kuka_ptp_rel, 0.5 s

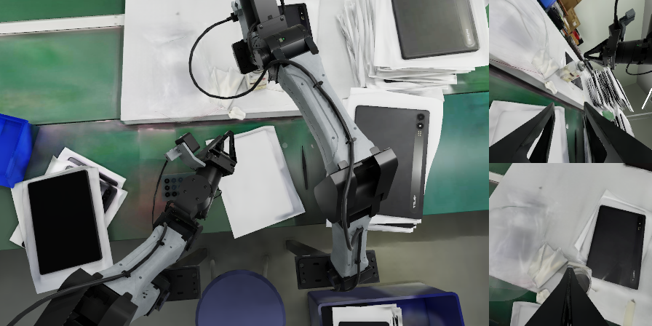R joints 19 128 124 -51 0 0, 538 -44 163, 54 18 -82, 32 -95 0, 0. L joints -35 85 21 51 -12 -60, 339 33 125, 89 -38 -23, -4 -58 82, 42. Camera 145 1 766, 20 -2 -98, -8 -100 0

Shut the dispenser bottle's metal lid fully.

R: PTP_REL {A1 -0.27, A2 -4.24, A3 -9.09, A4 5.03, A5 -0.21, A6 -0.20}
L: GRIP(42.1)
